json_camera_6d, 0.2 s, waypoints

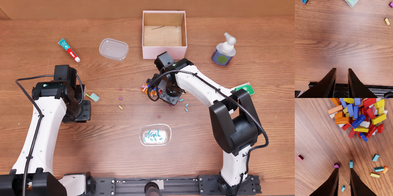R 95 -2 920, -1 33 94, 47 -83 30, 16. L -230 70 793, 1 34 94, 100 -6 1, 19. Camera 909, 0 -34 -94
{"right": {"position": [0.095, -0.002, 0.920], "rotation": [-0.880, -0.450, 0.151, 0.475, -0.829, 0.296], "gripper": 0.016}, "left": {"position": [-0.230, 0.070, 0.793], "rotation": [-0.063, -0.937, 0.343, 0.998, -0.063, 0.011], "gripper": 0.019}}

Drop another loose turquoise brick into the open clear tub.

{"right": {"position": [0.101, -0.006, 0.922], "rotation": [-0.882, -0.445, 0.155, 0.471, -0.834, 0.288], "gripper": 0.016}, "left": {"position": [-0.230, 0.070, 0.793], "rotation": [-0.063, -0.937, 0.342, 0.998, -0.063, 0.011], "gripper": 0.020}}
